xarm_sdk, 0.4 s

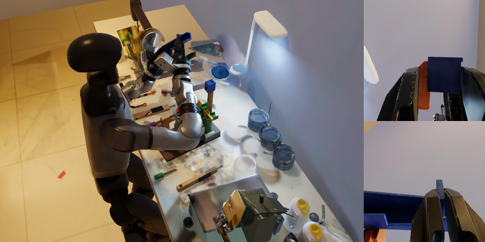R 276 161 326, 23 86 46, 45 -52 73, 5. L 250 217 252, 52 -5 85, -85 -17 50, 29. Camera -43 -771 1028, 22 63 -75, 94 -33 0
right.set_servo_cartesian([276.3, 161.5, 326.2, 57.6, -30.6, -177.3])
right.set_gripper_position(51)
left.set_servo_cartesian([249.9, 217.1, 252.3, 30.6, -7.4, 97.1])
left.set_gripper_position(307)

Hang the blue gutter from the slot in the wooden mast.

right.set_servo_cartesian([277.7, 161.0, 326.3, 57.5, -30.6, -177.6])
right.set_gripper_position(0)
left.set_servo_cartesian([248.3, 216.1, 251.3, 30.7, -9.3, 96.0])
left.set_gripper_position(300)
